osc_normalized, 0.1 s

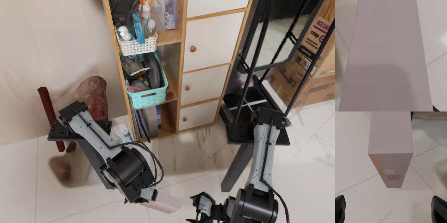R -176 -100 193, 21 85 -49, 97 -22 4, 86. L -131 83 213, -4 -55 -83, -97 22 -10, 40. Camera -440 -9 1206, 61 1 -80, 2 -100 0

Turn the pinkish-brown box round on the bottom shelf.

[0.020, 0.042, -0.025, -0.006, -0.042, 0.015, -0.74, 0.001, 0.004, 0.001, 0.005, -0.003, 0.000, 1.00]
